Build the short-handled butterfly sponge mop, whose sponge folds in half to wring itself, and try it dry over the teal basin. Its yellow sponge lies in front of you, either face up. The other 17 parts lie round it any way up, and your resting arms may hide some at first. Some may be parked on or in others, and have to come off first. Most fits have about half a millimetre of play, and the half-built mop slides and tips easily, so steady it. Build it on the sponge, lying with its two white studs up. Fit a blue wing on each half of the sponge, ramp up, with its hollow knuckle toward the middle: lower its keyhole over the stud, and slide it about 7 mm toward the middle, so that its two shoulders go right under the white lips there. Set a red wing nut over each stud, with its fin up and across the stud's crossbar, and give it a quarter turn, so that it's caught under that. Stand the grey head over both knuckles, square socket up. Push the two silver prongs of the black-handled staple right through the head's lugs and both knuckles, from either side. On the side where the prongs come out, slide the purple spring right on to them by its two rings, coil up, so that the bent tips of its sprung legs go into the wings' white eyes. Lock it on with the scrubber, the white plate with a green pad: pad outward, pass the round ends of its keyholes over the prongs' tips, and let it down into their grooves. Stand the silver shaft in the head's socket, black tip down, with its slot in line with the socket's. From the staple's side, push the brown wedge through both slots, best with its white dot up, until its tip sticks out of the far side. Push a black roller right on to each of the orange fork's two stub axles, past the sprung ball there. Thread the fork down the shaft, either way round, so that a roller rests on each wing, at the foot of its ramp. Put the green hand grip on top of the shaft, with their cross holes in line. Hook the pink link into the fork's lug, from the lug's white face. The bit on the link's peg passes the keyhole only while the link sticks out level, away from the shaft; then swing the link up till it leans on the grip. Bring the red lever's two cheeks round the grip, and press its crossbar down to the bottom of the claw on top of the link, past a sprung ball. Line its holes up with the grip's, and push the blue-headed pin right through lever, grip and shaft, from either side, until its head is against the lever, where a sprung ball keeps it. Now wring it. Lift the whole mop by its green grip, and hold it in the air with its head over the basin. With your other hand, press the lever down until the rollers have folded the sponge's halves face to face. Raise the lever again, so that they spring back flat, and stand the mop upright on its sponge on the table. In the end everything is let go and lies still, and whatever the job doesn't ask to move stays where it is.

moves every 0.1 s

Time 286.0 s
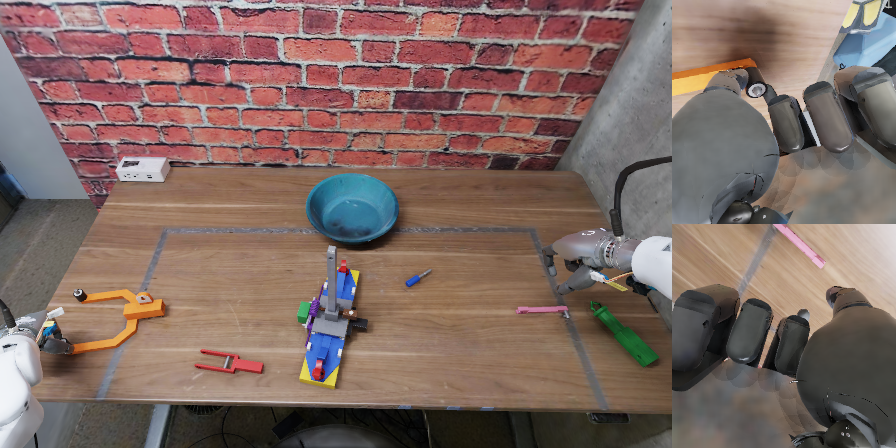C549 R609675367499600500490500400026e624630247 L350716354496600502419496558018e386646235

L499507498
L499507498
L500506498
L500504498
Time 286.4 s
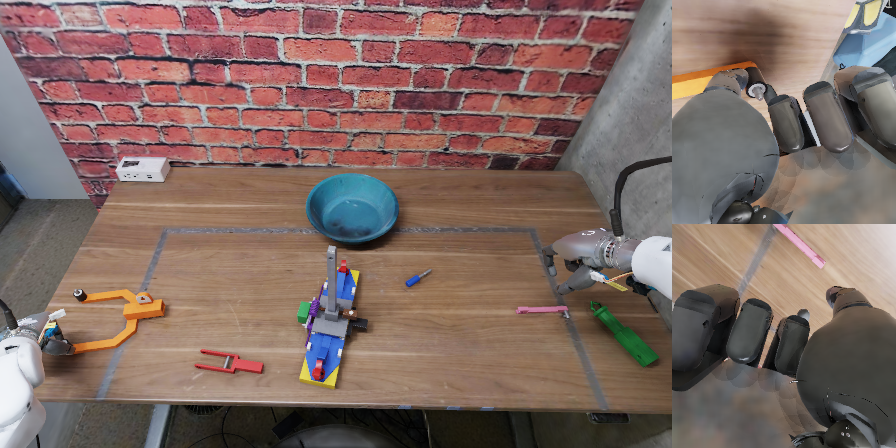C549 R609675367499600500490500400026e624630247 L350718354496600502419495558018e387647235

L500504497
L500504497
L500504497
L500504497
L500504497
L500503497
L500503497
L500503497
L500503497
L500502499
L501500500
L501500500500500500518
L500500500500500500518
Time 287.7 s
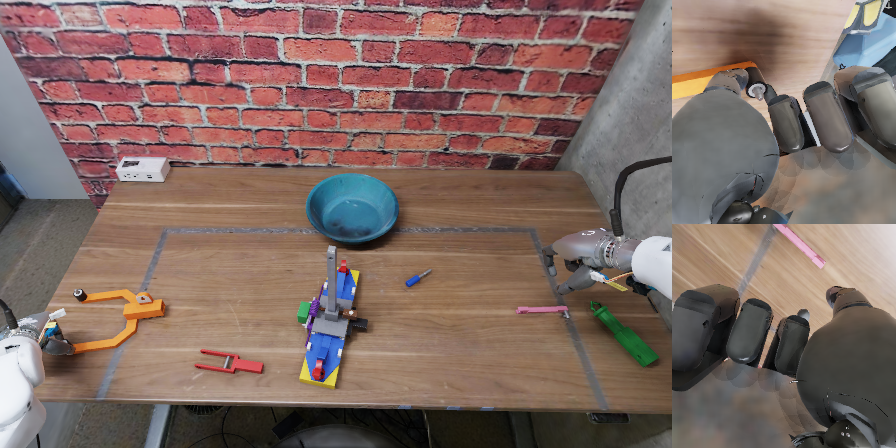C549 R609675367499600500490500400026e624630247 L350718354496600502418496558024e387647235

L501500500500500500514
hold
hold
L499498501
L499498501
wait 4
R490496502503498503500 L500486500
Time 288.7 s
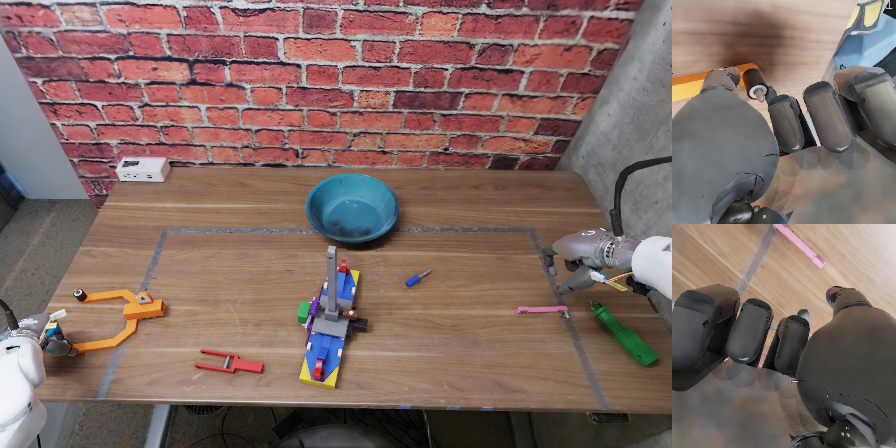C549 R609675367499600500490500400026e624630247 L350718354496600502418496558031e387647235

R480492505506495507500 L501473500
R463488503510493511500 L511464511500506502515
R454485501512492513500 L521464520500511502515
R446484496513491515500 L533471529499517503508
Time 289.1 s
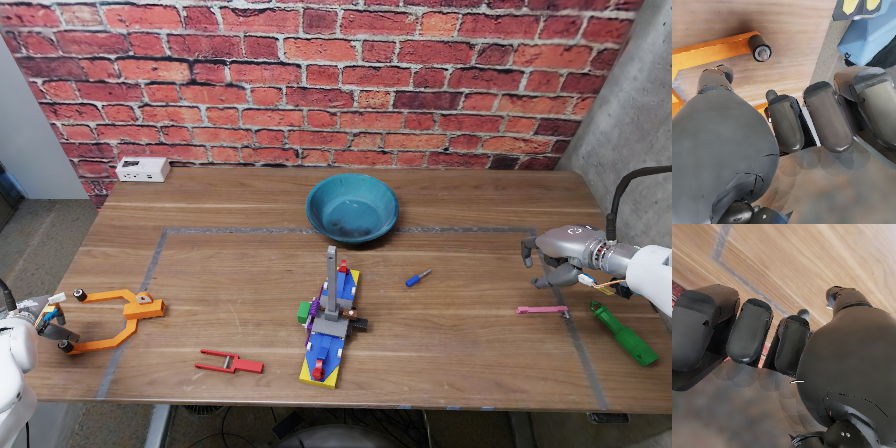C549 R596670369486598512498512401026e622636244 L355707357495600501423496563044e384643235

R445483495513491515500 L538477533498519504500
R444485493513492515500 L544484534496522505500
R444485492513492514500 L546487534496524506500
R443486489512492513500 L545495530495525507500
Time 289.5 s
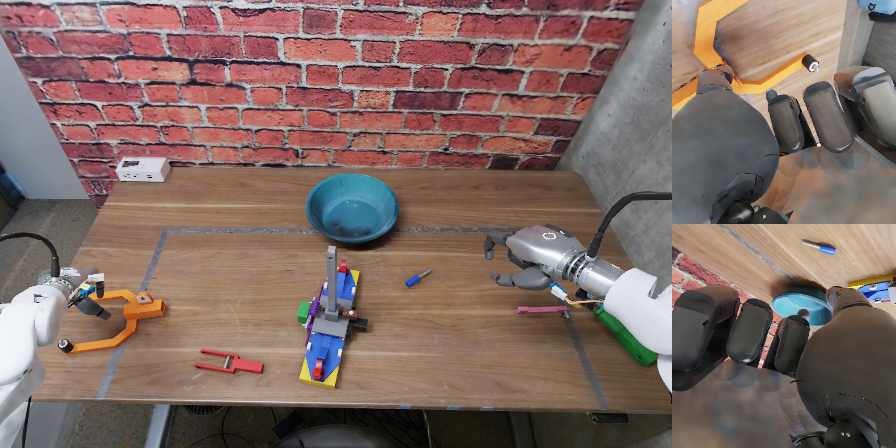C549 R571662368462588530506535406026e615647237 L374700370488599498449495586045e379636245

R441487488511491513500 L543501526495526507500
R440488487511491513500 L536508518494523507500
R441488486511492513500 L528512513494520508500
R440489484511492513500 L518514508496515506500
